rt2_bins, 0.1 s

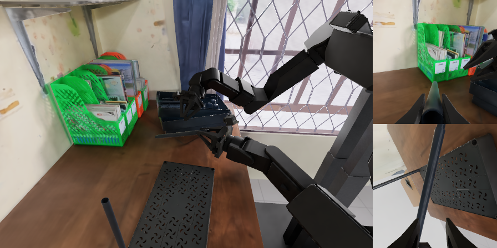R 530 -67 255, 32 76 -57, -42 -43 -80, 27. L 460 61 274, 89 -45 7, -45 -89 5, 17. Camera 462 603 663, 8 -83 -55, -100 -9 0

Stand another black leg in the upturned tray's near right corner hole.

0 130 107 124 114 125 142 182 126 148 132 135 147 134 255
